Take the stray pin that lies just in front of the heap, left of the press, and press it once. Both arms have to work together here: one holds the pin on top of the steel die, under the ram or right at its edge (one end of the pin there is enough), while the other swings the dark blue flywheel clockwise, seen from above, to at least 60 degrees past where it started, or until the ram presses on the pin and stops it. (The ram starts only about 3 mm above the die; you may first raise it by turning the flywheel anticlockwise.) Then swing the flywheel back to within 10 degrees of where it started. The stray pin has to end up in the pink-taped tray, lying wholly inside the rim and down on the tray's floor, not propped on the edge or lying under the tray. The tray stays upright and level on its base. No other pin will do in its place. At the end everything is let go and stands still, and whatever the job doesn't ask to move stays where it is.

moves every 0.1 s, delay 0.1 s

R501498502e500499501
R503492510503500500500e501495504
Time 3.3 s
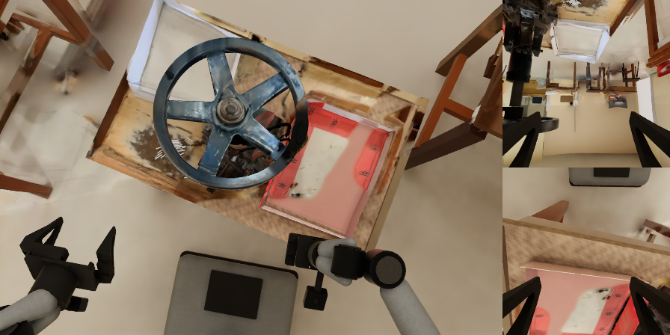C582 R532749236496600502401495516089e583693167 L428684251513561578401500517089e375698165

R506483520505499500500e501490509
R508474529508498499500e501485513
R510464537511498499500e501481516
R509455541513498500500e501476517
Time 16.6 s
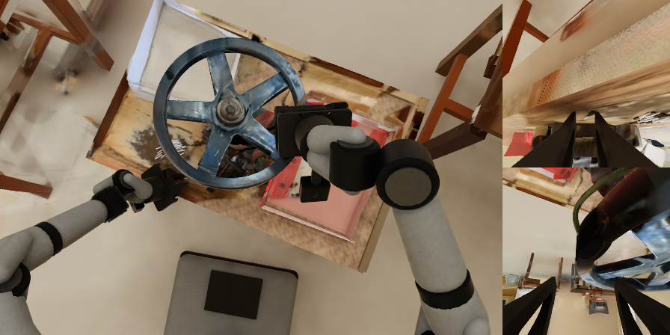C582 R518668296495583556400499492058e562649204 L454776280552581529453499588016e400669225

L501500498499500500493e503498502
L500501499500500500495
L500501499500501500495
L501501500500500500495
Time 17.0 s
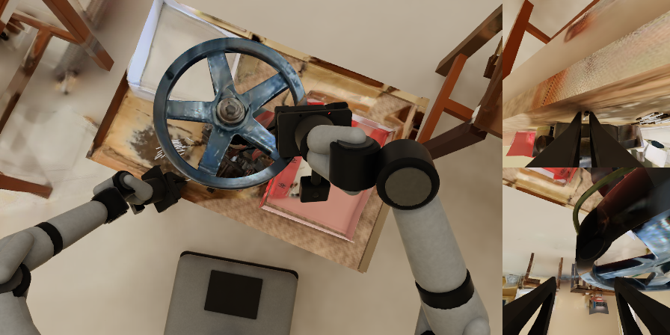C582 R518668296495583556400499492058e562649204 L454776279552581528453499588004e400668225

hold
hold
L502500499
L502500499500501500506
hold
hold
L502501499
L502501499
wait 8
L502490499500500499509
L503479500
L507465502501494498500
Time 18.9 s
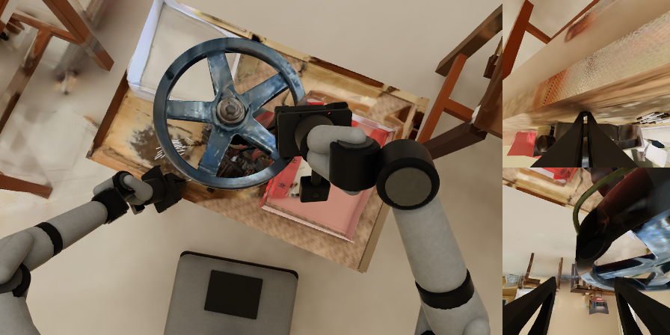C582 R518668296495583556400499492058e562649204 L456774277552581527454500589003e399666224

L506455510503489497500
L512458511503487497500
L516464512502486498500
L524475512501487499500
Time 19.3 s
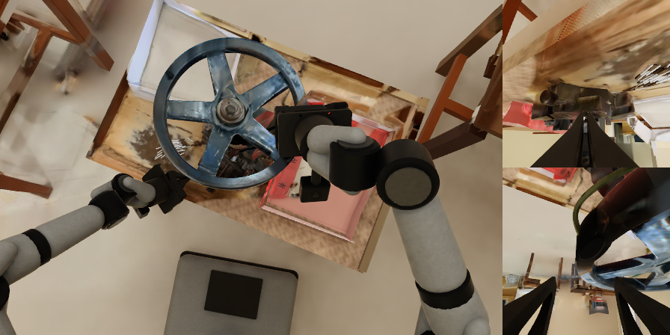C582 R518668296495583556400499492058e562649204 L460761279549579537439500580003e398659221

L527480515502489499500
L520488511502493499500e500504503
L520492506501495499500e500507503
L515496506500494499500
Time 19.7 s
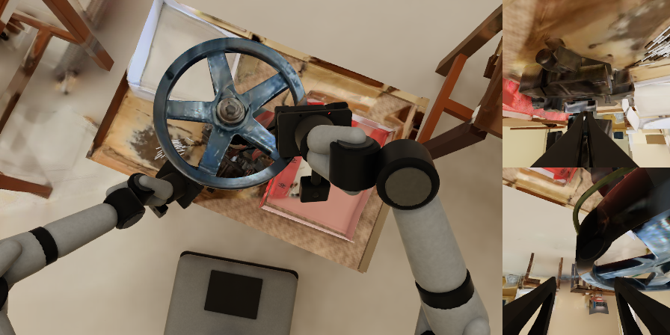C582 R518668296495583556400499492058e562649204 L470754285545577545431498572003e399658222

L511500504499494500500
L513497503500496499500
L513495504
L510496504500497499500
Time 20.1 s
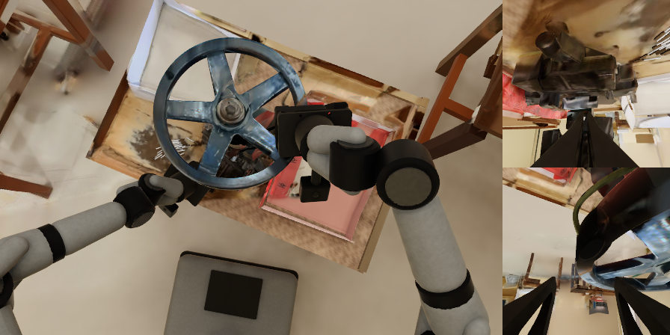C582 R518668296495583556400499492058e562649204 L473755286542578547426499568003e400659223

L509496504500497499500
L509496504500497499500
L507497503
L507497503500498500500
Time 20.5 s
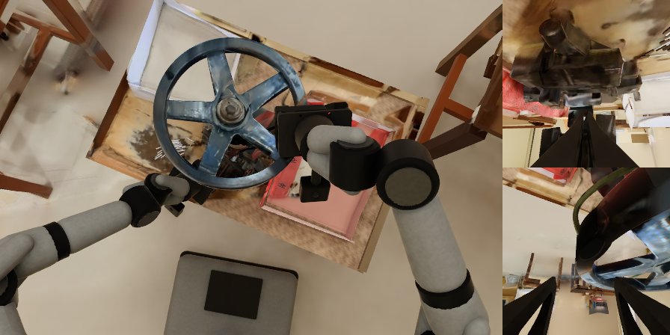C582 R518668296495583556400499492058e562649204 L475755286541578548424499565003e401660225

L506497504
L505496503
L503496502
L500497502
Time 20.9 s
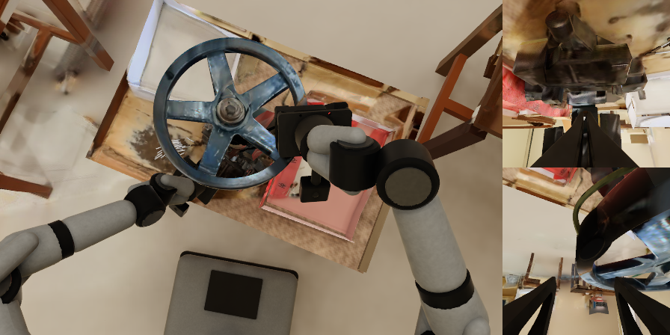C582 R518668296495583556400499492058e562650204 L477754287540578549424499565003e402660225

L500497503
L500497502
L500497503
L500497503
L501497503
L501497502
L501497502
L501497503
L501497503
L501497502
R500504503 L503499504
R500507504 L505502507
R499509504 L506503507
R499509504499500501494 L504502507
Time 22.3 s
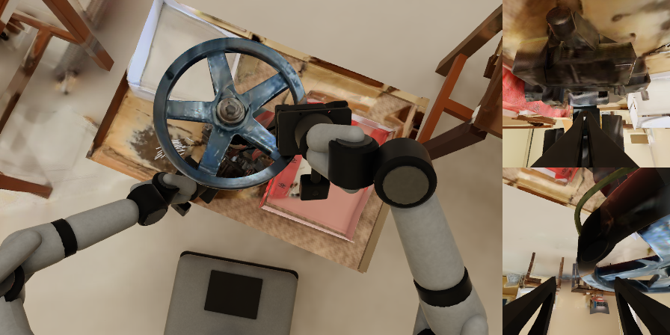C582 R518670297496583556400500493058e562650204 L478756287540578548424499565003e403661226

R497507504500500501494 L503502507
R497506503 L503501508
R498506502 L504501506
R497505503 L503500505
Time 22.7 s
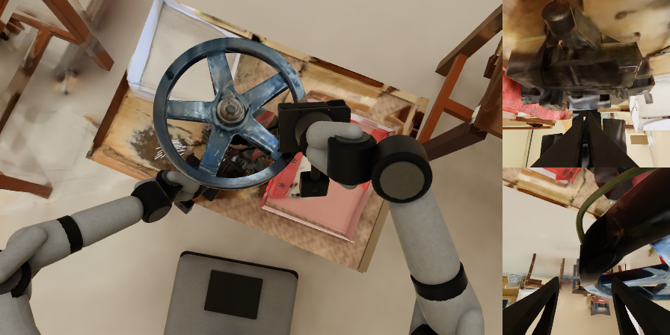C582 R519673298496583556400500494052e562652205 L480757289540578548424499564003e404663227

R497504503 L502500505
R497504502 L500500505
R498504502 L500499505
R497504503 L501499505
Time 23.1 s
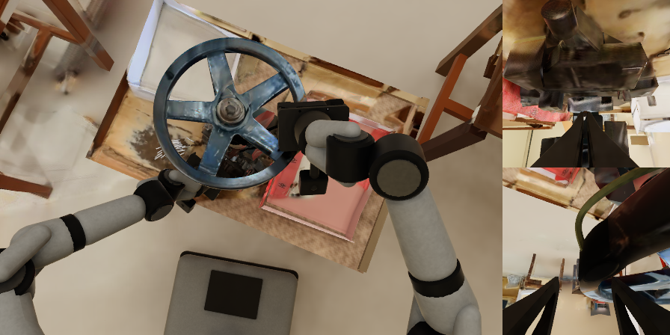C582 R519674299496583556400500494052e561654206 L480758289540578548423499564003e405664228

R497503502 L501499505
R497504502499499501494 L501498505
R498504502500499501494 L501498505
R498504503 L501499505
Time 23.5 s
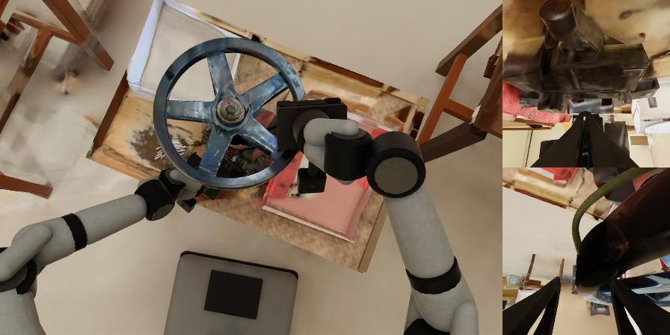C582 R518675300496583556400499493046e561655207 L480758290540578548423499564003e405664228

R499505502 L501499504
R497506502 L501499504
R497504501 L501498505
R497502500500499501460 L500498505
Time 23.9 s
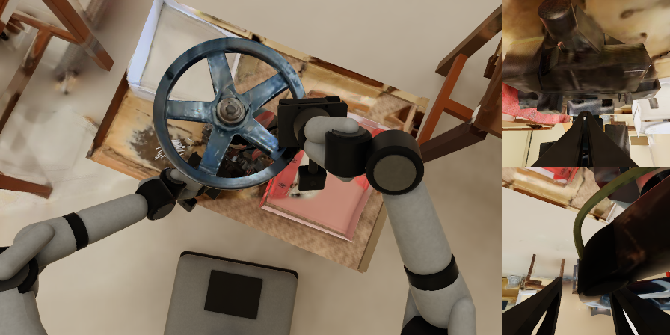C582 R518677301496583556400499494046e561656207 L481759290540578548423499564003e406665229

R497500500500499500460 L500498504
R497500500500499500468 L500497504
R501500499500500500480 L500497504
R501501499500500500480 L500497504
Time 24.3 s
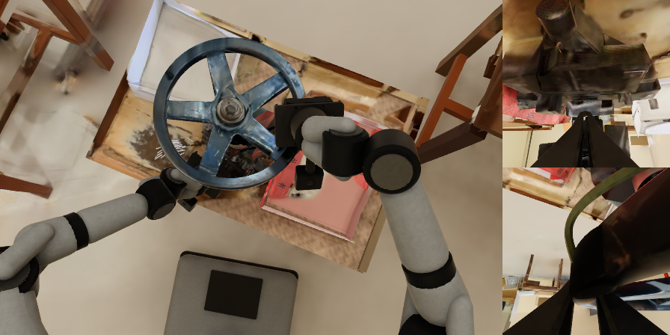C582 R517677301495583556400498493020e561656208 L481759290540578548423499564003e406665229

R500501499500500500480 L500497504
L500497504
L500498503
L500498503
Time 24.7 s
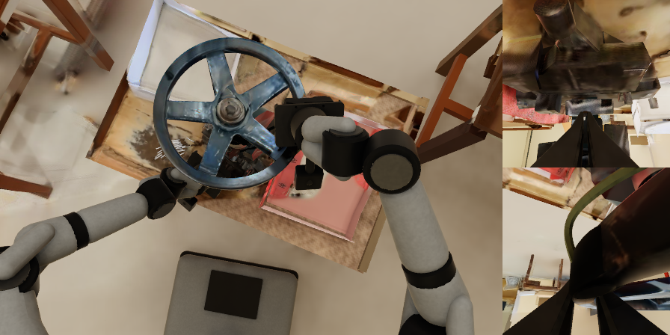C582 R517677301495583556400498493020e561656208 L481759290540578548423499564003e406665229

L500498502
L500498502
L500498502
L501498502
L501498502
L501498502
L501497501
L501497501
L501498501
L501498501
L501498502
L502498503
R501501494499505500490 L502498503
R501501488499510500490 L502497502
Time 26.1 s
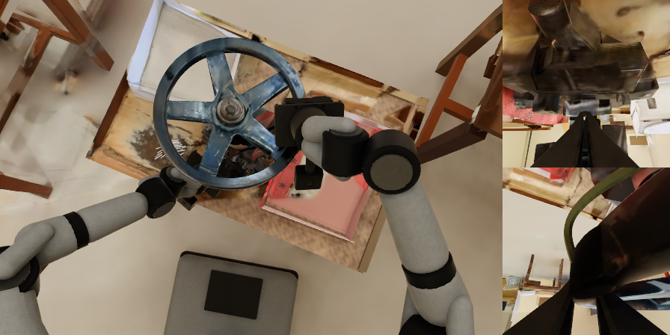C582 R517677301496582557400498497019e562656206 L480759291539578548423499564003e406665229

R502502484499512500482 L502498501
R501502483499513500482 L502498501
R500502483499513500482 L502498501
R499502484499512500490 L502498501
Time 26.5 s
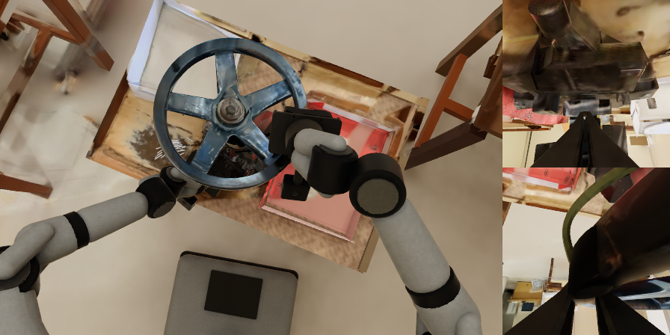C582 R517678295506583556401497516019e565653201 L480759291539578548423499564003e406665229

R498502484499512500490e503482484 L502498501
R497502484499513500490e501479484 L502498501
R496501484499513500490 L502498501
R495500485499512500490 L502498501
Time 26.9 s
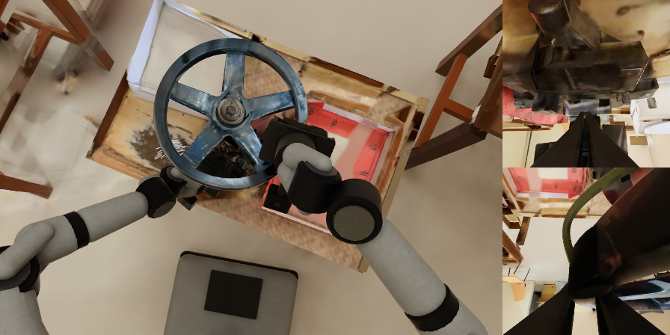C582 R517678290516583554406496534019e566648196 L480759291539578548423499564003e406665229

R494502485499512500490 L502498501
R494502485499513500490e493480491 L502498501
R492502484499513500490e490475490 L502498501
R491501485499512500490 L502498501
